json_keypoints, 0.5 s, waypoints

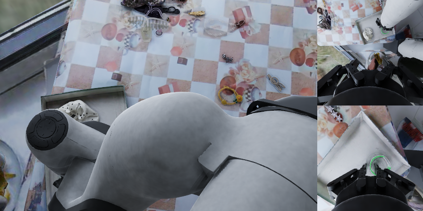R 235 127 31, -1 0 -100, -88 48 1, 24. L 336 300 328, 3 1 -100, -100 4 -3, 85. Camera 86 -73 952, 34 5 -94, 14 -99 0
{"right": {"points": [236.2, 126.2, 150.9, 254.6, 116.0, 30.7, 215.7, 137.1, 31.1]}, "left": {"points": [332.4, 298.5, 447.9, 283.1, 302.2, 326.7, 387.9, 298.3, 329.3]}}

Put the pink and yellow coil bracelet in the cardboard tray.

{"right": {"points": [273.3, 38.4, 210.8, 293.1, 28.4, 90.7, 253.3, 48.1, 90.8]}}
